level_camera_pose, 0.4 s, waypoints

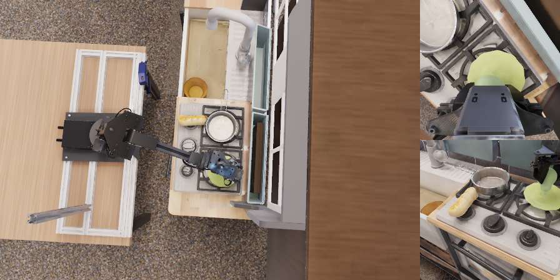R 44 949 35, -6 100 8, 72 9 -68, 39. Camera 1033, 0 99 13, 100 0 0
R511737259494600508572509432039

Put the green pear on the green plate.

R511739257496600507572508431000
